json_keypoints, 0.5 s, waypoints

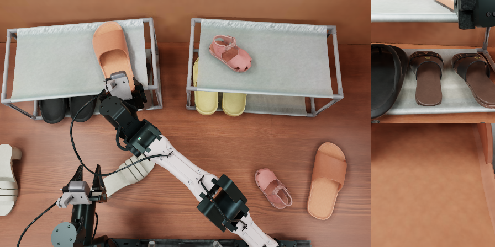R 494 204 208, 89 26 -37, 28 -96 0, 79. L 237 275 214, 100 2 -9, 2 -100 1, 45. Camera 152 6 969, 28 0 -96, 1 -100 0
{"right": {"points": [387.2, 173.1, 252.7, 480.5, 251.7, 208.6, 508.1, 157.1, 208.3]}, "left": {"points": [117.4, 272.6, 224.3, 237.6, 242.4, 214.3, 236.3, 307.4, 213.8]}}

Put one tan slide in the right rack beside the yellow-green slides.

{"right": {"points": [381.0, 168.9, 299.2, 476.7, 238.4, 254.1, 499.0, 161.3, 254.2]}, "left": {"points": [117.4, 272.4, 224.3, 237.6, 242.4, 214.3, 236.2, 307.5, 213.8]}}
